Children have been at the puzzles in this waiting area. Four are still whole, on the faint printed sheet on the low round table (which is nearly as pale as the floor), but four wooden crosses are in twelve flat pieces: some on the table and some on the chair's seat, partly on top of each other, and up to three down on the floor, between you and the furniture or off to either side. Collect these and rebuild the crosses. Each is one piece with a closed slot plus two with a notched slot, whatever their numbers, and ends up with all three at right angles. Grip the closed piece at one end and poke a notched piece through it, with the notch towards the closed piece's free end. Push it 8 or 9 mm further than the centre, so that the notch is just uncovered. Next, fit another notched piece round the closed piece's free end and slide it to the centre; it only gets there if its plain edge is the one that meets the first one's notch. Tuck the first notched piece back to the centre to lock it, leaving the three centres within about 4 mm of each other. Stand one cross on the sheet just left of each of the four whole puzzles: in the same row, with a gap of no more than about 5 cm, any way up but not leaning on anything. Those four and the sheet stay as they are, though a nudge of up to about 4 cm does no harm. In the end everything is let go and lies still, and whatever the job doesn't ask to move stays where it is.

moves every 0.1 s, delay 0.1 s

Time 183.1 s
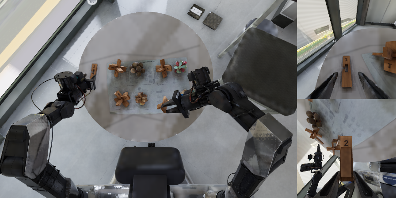C582 R511649258421559481554551433025 L424675303509570571599500487045

R499499498504497500490 L497511500499498499500
R499500498503498500490 L498510500
L498507499
L498504499
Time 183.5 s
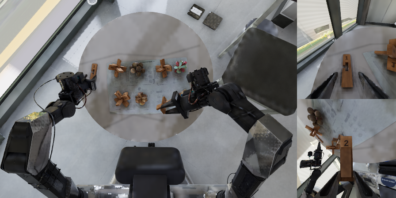C582 R510649257422560481556553436025 L424678303509570571599499488045

L498502499
L498502499
L498501499
hold
hold
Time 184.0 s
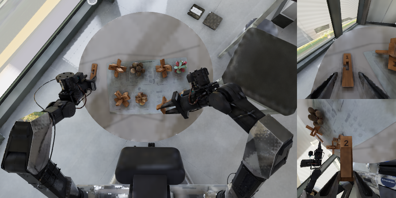C582 R511649257422560481556554437025 L424678303509570571599499489045

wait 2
L500505500
L500508500
L499511499499499500500
L499508499
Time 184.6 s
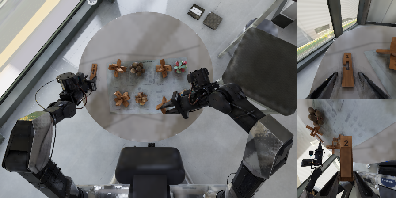C582 R511649257422560482556554437025 L424680303509570570599499489045

L499507500
L499507500
L499509500
L500508499
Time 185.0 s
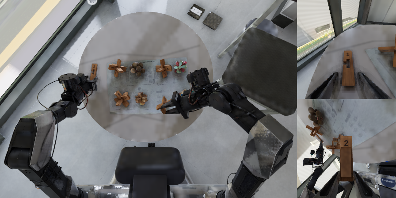C582 R511649257422560482556554437025 L423683303508571570599499490045

L500505500500500501460
L500502500500500500460
L500501500500500500468
L500500500500500500476
